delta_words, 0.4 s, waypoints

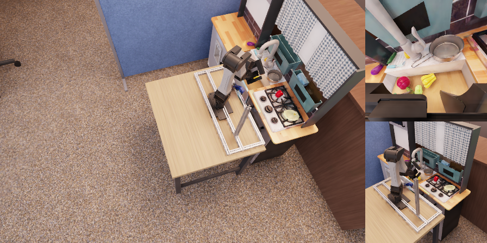R 462 1323 1039, 71 55 45, 28 36 -89, 73. Camera 1454, 0 89 46, 100 0 0

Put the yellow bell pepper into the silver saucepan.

R right 16 away 5 tipaway 1 ccw 2 tipright 2 open 1
